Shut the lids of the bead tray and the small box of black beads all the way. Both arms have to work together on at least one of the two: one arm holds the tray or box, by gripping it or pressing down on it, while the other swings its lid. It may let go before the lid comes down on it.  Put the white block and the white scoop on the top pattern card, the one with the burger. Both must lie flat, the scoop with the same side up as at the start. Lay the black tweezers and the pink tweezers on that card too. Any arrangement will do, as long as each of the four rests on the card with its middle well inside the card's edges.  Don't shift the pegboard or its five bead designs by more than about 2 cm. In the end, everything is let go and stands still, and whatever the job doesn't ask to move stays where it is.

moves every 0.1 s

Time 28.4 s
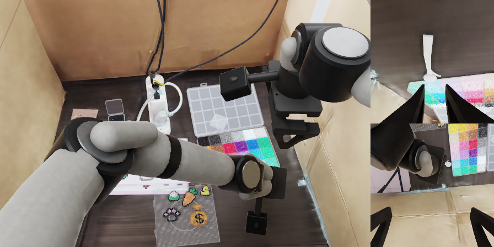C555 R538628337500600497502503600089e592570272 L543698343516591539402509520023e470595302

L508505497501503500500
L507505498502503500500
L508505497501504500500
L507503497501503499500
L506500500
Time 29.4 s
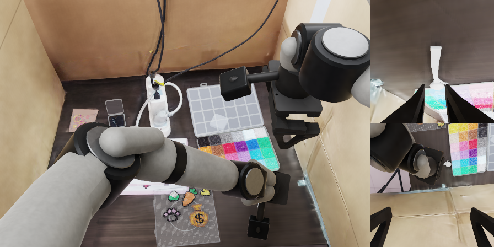C555 R538628337500600497502503600089e592570272 L545701342518590540403509523023e472597301

L502499500
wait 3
L499501499
L498503498
L497504497
L497505497
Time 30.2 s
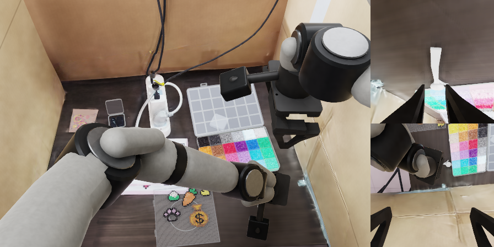C555 R538628337500600497502503600089e592570272 L545701342518590540403509524023e472598301

L498506498
L499508498
L499507498
L500507500
L501507500
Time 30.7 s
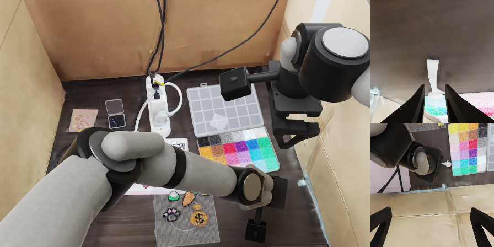C555 R538628337500600497502503600089e592570272 L544704342518590540403509524023e472600301

L501505499
L500505498
L501504499
L500506499
L500500500
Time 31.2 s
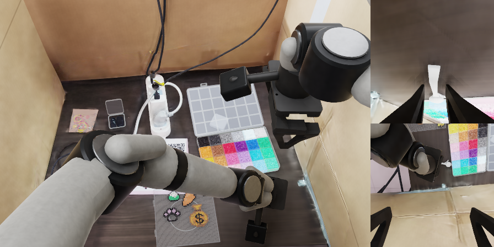C555 R538628337500600497502503600089e592570272 L544706342518590540403509524024e473601301

L500500500
hold
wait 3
L499502499
L498503500
L496503501500500500494
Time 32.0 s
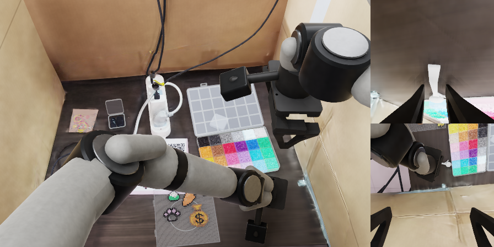C555 R538628337500600497502503600089e592570272 L544706342519590540403509524023e473601301

L495503501500500500494
L494503501500500500490
L495503499500500500494
L494502500500500501493
L494502501
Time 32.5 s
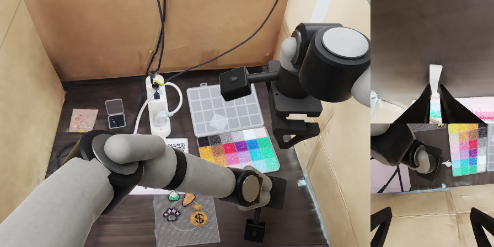C555 R538628337500600497502503600089e592570272 L544706342519589541403509524010e472601301

L494502501500500501490
L495502501500500500491
L495502501500500500492
L495502501
L495502501
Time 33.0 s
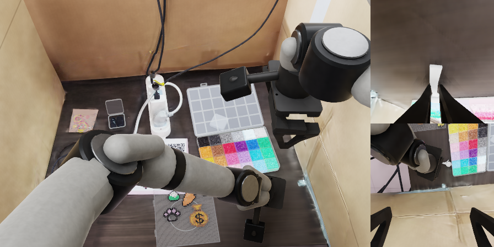C555 R538628337500600497502503600089e592570272 L544706342520589540404510525009e472601301

L495502501
L495502501
L495496501
L496490501
L499478501
L503468501
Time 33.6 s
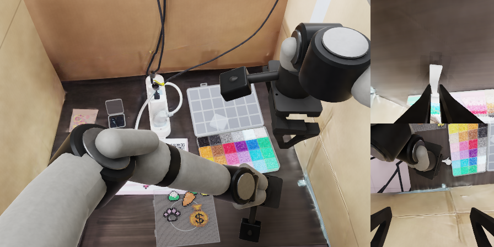C555 R538628337500600497502503600089e592570272 L542702342519590540404509525009e470598301

L505475502
L502489503
L502498500
L502499499
L503499498
L503499498
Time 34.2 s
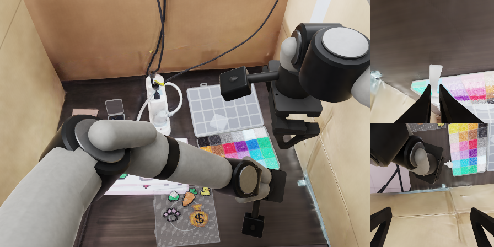C555 R538628337500600497502503600089e592570272 L542697343519589541404509525009e469594302

L503498499
L502499499
L502499500
hold
L495499503500495500492
L490499505500491500492
L482498510500485500492
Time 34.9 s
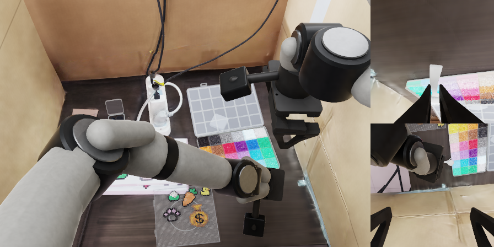C555 R538628337500600497502503600089e592570272 L540697344515590542402509517009e468594302

L475498513500481500492
L472498514501479500492
L473499513500479500492
L474499512500480500492
L473498513500480500492
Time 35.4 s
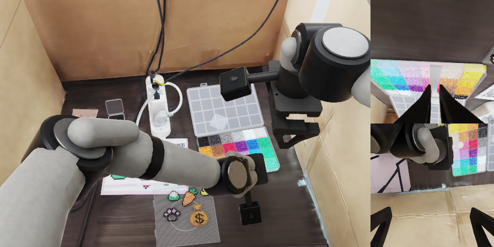C555 R538628337500600497502503600089e592570272 L527696350500589545402508482009e463594302

L472499512500479500492
L473499513500479499492
L474500512500480500492
L473501512500480500492
L473501512500479500492
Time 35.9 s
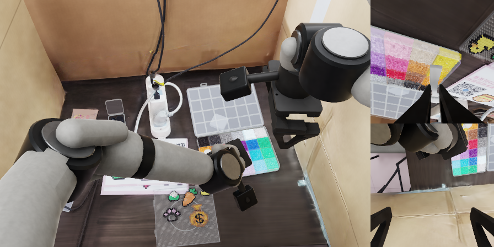C555 R538628337500600497502503600089e592570272 L515695355485590541414509449009e460596302

L471501514501478500492
L470501514501479500492
L472502513500479500492
L471502513500479500492
L472503513500479500492
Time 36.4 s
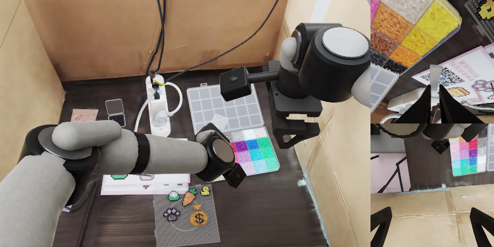C555 R538628337500600497502503600089e592570272 L502696362471590534438509422009e459599302

L474503511500479500492
L473503512500479501492
L476503511500480500492
L478503510500480500492
L477507510500480500492
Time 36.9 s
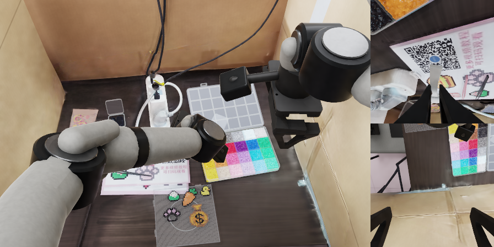C555 R538628337500600497502503600089e592570272 L487697368461589521470509405009e461604302

L478510510500481500492
L487518505500489500492
L496523501500496500492
L502517499
L505508500
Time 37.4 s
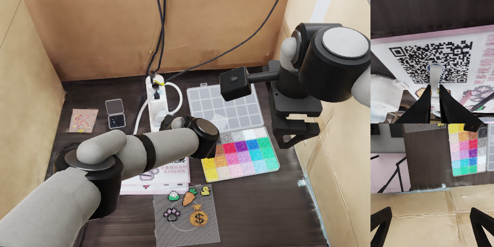C555 R538628337500600497502503600089e592570272 L482705369458590513486507401009e466610302

L502502504
L501501504502501501514
L501500503502500501514
L501499502501501500512
L501499502
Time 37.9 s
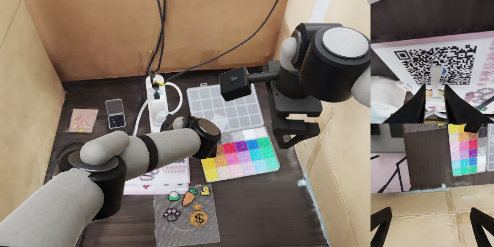C555 R538628337500600497502503600089e592570272 L483705370458590514485508401021e467610302

L499494503
L500490502
L499479502
L497471502
L495478503
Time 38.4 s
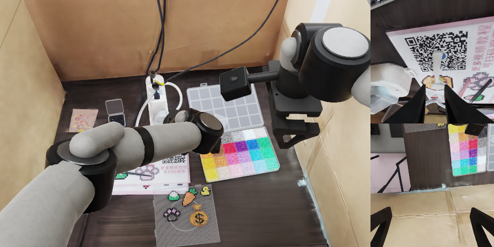C555 R538628337500600497502503600089e592570272 L484698370459590515483509402021e464606303

L494490503
L496500499
L496502498
L498502498
L498501498
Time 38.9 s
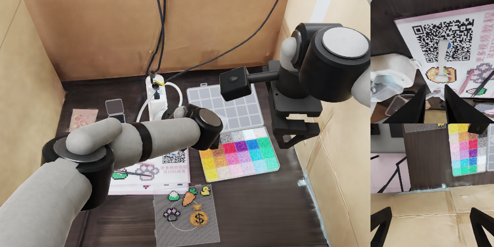C555 R538628337500600497502503600089e592570272 L483696371459590516484509402021e464604303

L498501499
hold
hold
R497497512501501498500 L506499502502502498500
R494494524502501496500 L513498505504504495500
R490492533503501495500 L519497508506506493500
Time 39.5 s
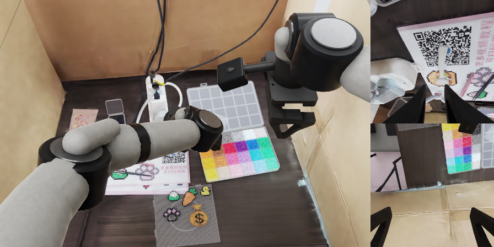C555 R537627343503600498503502600089e589570276 L486696371462591519481513403021e462605303

R488490534503501494500e470487522 L521497510506507492500
R488491535503501494500e467484521 L521497509506508492500
R490490525504500496500 L514499506504505495500
R488489525504499497500 L513498506504505495500
R489491530503500495500 L519498508506507493500
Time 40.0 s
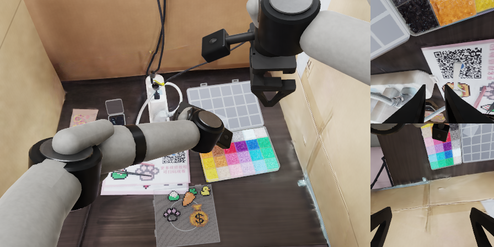C555 R534624358511599503507497600089e577566284 L494695375474592530473523406021e460605303

R489491536503501494500e462489518 L522497509507508491500
R488493523502500496500e469486510 L515498506504505494500
R488494525504500496500 L514498504504505495500
R488496531504501495500 L518497504506507493500
R489499537505502494500 L522498504506508492500
